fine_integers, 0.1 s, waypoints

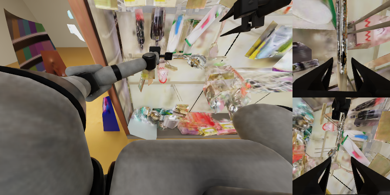R 501 -257 253, 74 35 -57, 52 25 82, 52. L 691 -11 77, 92 -22 -33, -33 3 -94, 49. Base. Camera 65 61 289, 70 0 -71, -1 -100 0
50054,-25734,25267,12909,20440,10684,5169,69064,-1144,7716,-13477,16345,-11991,4879,0,0,0

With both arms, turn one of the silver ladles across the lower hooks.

50057,-25735,25255,12949,20416,10761,5089,71320,-2300,7217,-13266,16403,-12208,4792,-2,0,4
